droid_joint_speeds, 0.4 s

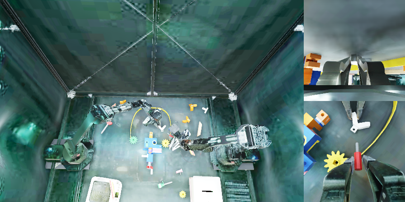R joints -2 -4 48 -57 32 94, 96 -130 76, 46 38 -80, 66 -75 2, 11. L joints 37 45 -11 -60 64 113, 187 -51 14, -56 -56 -61, 71 -71 -1, 10. Camera -226 20 1231, 44 -2 -90, 1 -100 2

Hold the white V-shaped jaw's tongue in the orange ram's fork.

[-0.14, -0.11, 0.05, 0.49, -0.39, -0.79, 1.00, 0.12, -0.20, 0.10, 0.13, 0.24, 0.02, 1.00]
